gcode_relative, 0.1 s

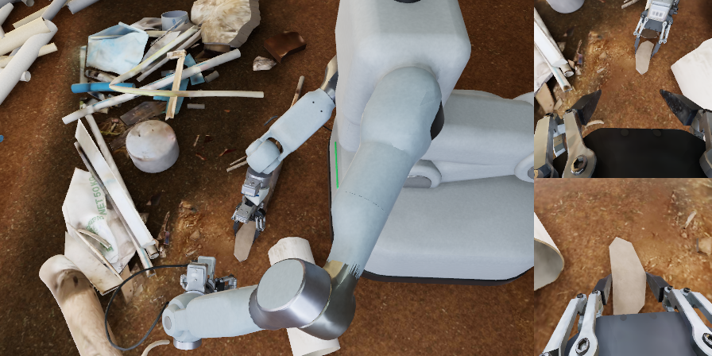R 307 144 10, 19 50 -85, 93 -36 0, 61. L 380 310 151, -3 -57 -82, -100 4 1, 98. Camera 226 683 1304, 1 -51 -86, -100 -2 0

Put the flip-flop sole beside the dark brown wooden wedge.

T1 G91 G1 X0.1 Y-1.7 Z13.9 A0.0 B0.0 C0.0 S20.6
T2 G91 G1 X0.0 Y0.0 Z0.0 A0.0 B0.0 C0.0 S98.7
